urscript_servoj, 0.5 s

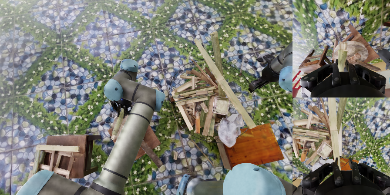R joints 49 -74 79 -89 -98 -230, 497 -588 460, -18 -3 -98, 18 -98 0, 42. L joints 56 -57 72 -70 -91 -181, 521 91 343, -49 30 -82, -52 -85 -1, 29. Camera 365 -12 1180, 26 -6 -96, -20 -98 0
servoj([0.8482, -1.2855, 1.3864, -1.5598, -1.7113, -4.0205]) # right
rq_move(132) # right
servoj([0.9805, -0.9864, 1.2509, -1.2265, -1.5848, -3.1630]) # left
rq_move(170) # left

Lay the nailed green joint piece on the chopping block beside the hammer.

rq_move(134) # right
servoj([0.9819, -0.9818, 1.3580, -1.3415, -1.5555, -3.1072]) # left
rq_move(255) # left
